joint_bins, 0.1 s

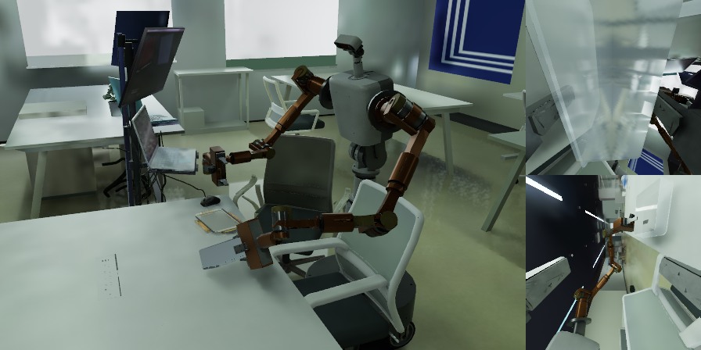R joints 148 -90 -84 -47 96 81 2, 563 -16 241, -3 100 2, -2 2 -100, 84. L joints 41 64 -78 -58 -92 70 -17, 623 371 106, 21 -82 -53, 15 -50 85, 70. Camera 1032 1743 896, -32 -88 -34, -94 34 0

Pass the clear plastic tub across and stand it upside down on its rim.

128 128 128 128 128 128 128 255 132 130 124 129 126 124 131 194
